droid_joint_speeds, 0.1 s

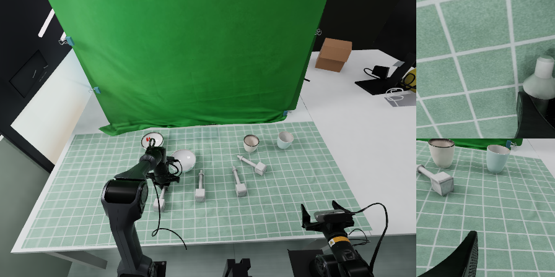R joints 3 2 0 -15 25 5, 175 -312 137, 93 -5 -37, 1 -99 17, 100. L joints -5 112 -71 0 59 4, 331 269 18, -13 3 -99, -17 -98 0, 16. Camera -84 70 855, 64 0 -77, -3 -100 -2

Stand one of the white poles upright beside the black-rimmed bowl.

[0.04, 0.21, -0.15, 0.06, 0.00, 0.03, 0.01, 0.00, -0.11, 0.03, 0.00, -0.05, 0.00, 0.90]
